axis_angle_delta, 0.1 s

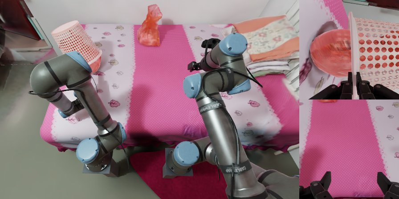R 371 -311 969, 50 1 -87, -2 -100 -2, 88. L 624 440 718, 95 25 -21, 13 30 95, 10. Camera -195 -45 1527, 56 -1 -83, 2 -100 3

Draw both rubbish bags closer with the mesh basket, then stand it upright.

left position: -1.5 -1.0 0.4; rotation: 0.94 0.35 -0.04 0.5; gripper: 0.0
